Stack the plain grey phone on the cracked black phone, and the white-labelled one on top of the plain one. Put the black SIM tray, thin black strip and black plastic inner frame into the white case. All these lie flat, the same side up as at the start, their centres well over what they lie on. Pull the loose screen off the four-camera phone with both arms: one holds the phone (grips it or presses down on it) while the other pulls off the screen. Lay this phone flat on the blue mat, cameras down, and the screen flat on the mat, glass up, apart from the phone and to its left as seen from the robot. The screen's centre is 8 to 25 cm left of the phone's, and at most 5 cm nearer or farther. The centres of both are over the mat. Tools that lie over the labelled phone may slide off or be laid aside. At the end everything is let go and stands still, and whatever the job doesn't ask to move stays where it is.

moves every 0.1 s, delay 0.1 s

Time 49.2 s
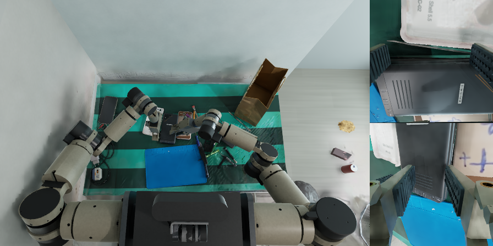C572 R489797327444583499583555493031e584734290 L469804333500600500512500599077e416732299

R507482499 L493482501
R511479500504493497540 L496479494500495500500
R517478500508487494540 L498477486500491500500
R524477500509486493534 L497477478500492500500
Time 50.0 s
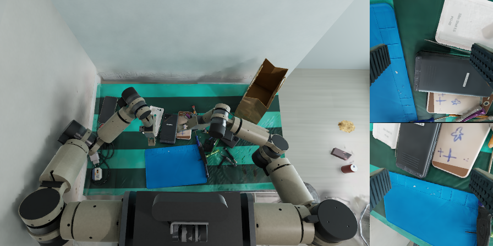C572 R502782326455589499588545519075e591727296 L465789323500600500498500600077e411732300

hold
hold
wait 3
R505501501501498500500e504502500
R518505502504495498500e513506501
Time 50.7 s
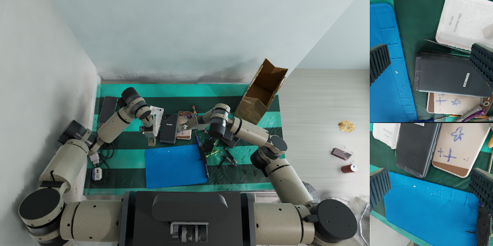C572 R503782326455589499587545519075e592728296 L465789323500600500498500600077e411732300

R535509504507491496500e525511501
R551513504509486495500e536515500
R563515503511484493500e545518497
R571516500512483491500e549518493
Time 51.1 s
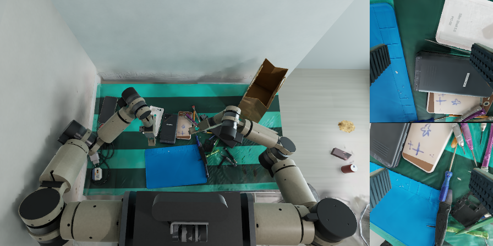C572 R520787327461592502585535539075e603733295 L466789323500600500497500600077e411732300

R575515496512481490500e551517489
R575513493511482490500e550515485
R569510491510484490500e546512483
R559507489508486490500e539508484
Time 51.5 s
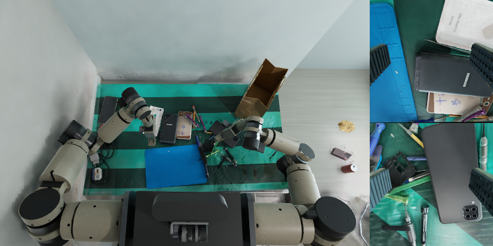C572 R552793324474596510574513566075e624740290 L466789323500600500497500600077e411732300

R545505490506489492500e529505486
R527502494504494496500e518503491
R510501498e507501496
R502500500
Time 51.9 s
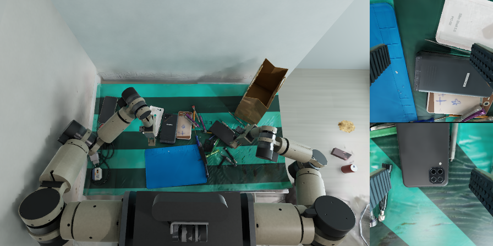C572 R568794321482597514565501576075e635742285 L466789323500600500497500600077e411732300

hold
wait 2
R502505497
R505509493500499500500
R506511492
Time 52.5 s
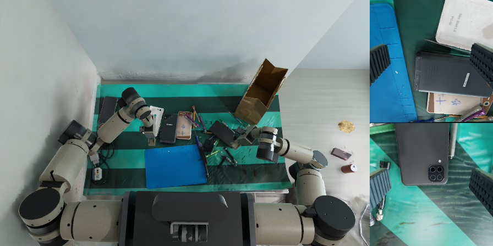C572 R569796320482597514565501576075e636743284 L466789323500600500497500600077e411732300

R506511492
R506511492499499499500
R506510492e510498496
R505510493e512498495
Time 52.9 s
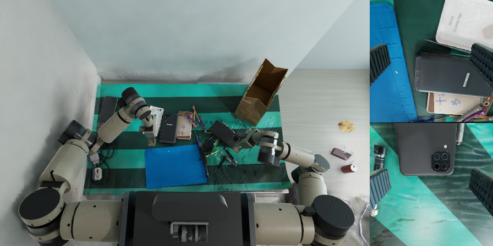C572 R572800316482597513564501577075e639745280 L466789323500600500497500600077e411732300

R505508495
R502509497
R501511498
R502512498
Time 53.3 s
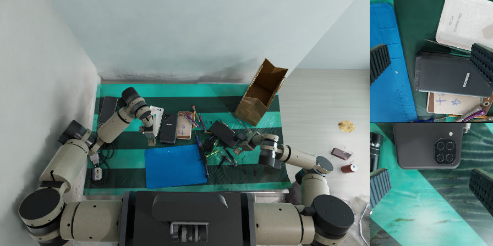C572 R573804315482597514564501577075e642745278 L466789323500600500497500600077e411732300

R501511498500499500500e508495499
R501510498e508493501
R502505500
R498503502
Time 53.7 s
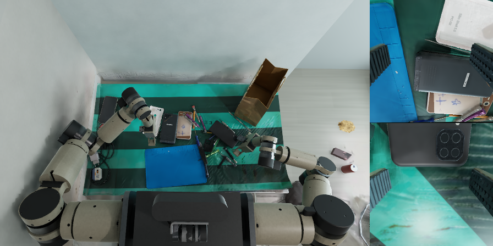C572 R573808314482597513563501578075e643744278 L466789323500600500497500600077e411732300

R496503504
R496502503
R495501503e499493507
R495500504e499492507
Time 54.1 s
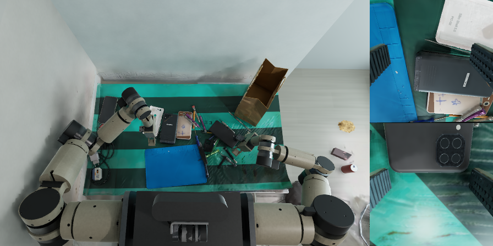C572 R572810315482597513563501578075e642744279 L466789323500600500497500600077e411732300

R498500504
R497500503
R496500503
R497500502
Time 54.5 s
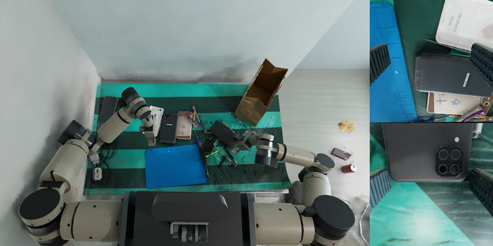C572 R570810317482597513563501578075e642742281 L466789323500600500497500600077e411732300

R498500501
R498500501
R498500502
R498500502
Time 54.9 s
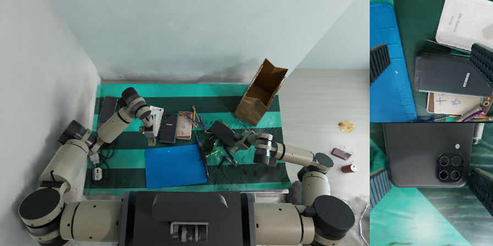C572 R569810317482597513563501578075e641742281 L466789323500600500497500600077e411732300

R498500501
R498500501e501495504
R498500502e501495504
R499500502
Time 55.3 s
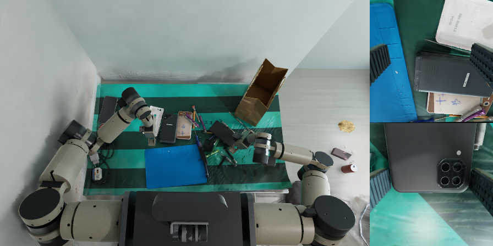C572 R568810318482597513563501578075e640741283 L466789323500600500497500600077e411732300

R498500501
R499500501
R499500502
R498500502
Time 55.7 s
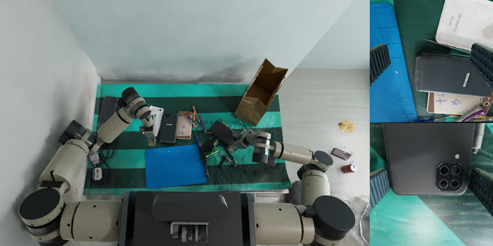C572 R568810318482597513563501578075e639741283 L466789323500600500497500600077e411732300

R498500501
R498500501
hold
R500500500500500500485
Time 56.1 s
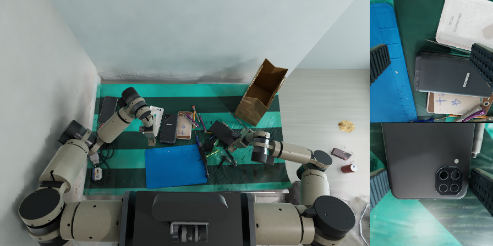C572 R567810319482597513563501578075e639741284 L466789323500600500497500600077e411732300

R500500500500500500485
R500500500500500500489
R500500500500500500489
R500500500500500500489
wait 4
R500497500
